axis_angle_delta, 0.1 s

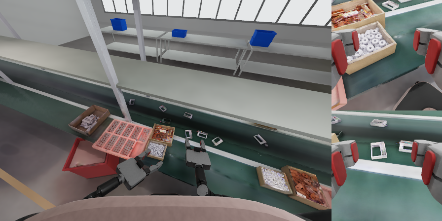R 523 -237 110, 87 -14 -47, -18 -98 -3, 106. L 384 73 120, 61 -58 -53, -71 -71 -3, 106. Base. Camera 80 1 940, 69 -1 -73, 0 -100 1

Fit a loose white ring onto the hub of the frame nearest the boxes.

right position: 0.0 0.0 0.0; rotation: -0.15 0.57 0.81 0.1; gripper: 10.6
left position: 0.0 0.0 0.0; rotation: 0.56 0.05 -0.82 0.1
base: 0.9 -0.5 0.6
